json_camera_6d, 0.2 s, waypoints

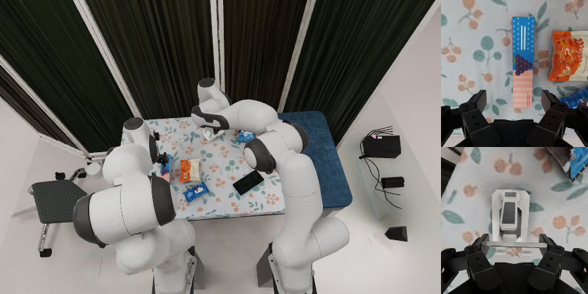R -48 -105 1395, 3 52 85, 58 69 -44, 67. L -302 87 1212, 2 52 85, 100 -7 1, 74. Camera 1226, -2 -52 -85
{"right": {"position": [-0.048, -0.105, 1.395], "rotation": [0.814, -0.510, 0.277, 0.579, 0.687, -0.438], "gripper": 0.067}, "left": {"position": [-0.302, 0.087, 1.212], "rotation": [-0.065, -0.849, 0.525, 0.998, -0.068, 0.015], "gripper": 0.074}}

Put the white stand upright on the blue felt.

{"right": {"position": [-0.047, -0.122, 1.358], "rotation": [0.814, -0.508, 0.282, 0.581, 0.687, -0.437], "gripper": 0.027}, "left": {"position": [-0.302, 0.087, 1.212], "rotation": [-0.064, -0.849, 0.524, 0.998, -0.067, 0.015], "gripper": 0.074}}
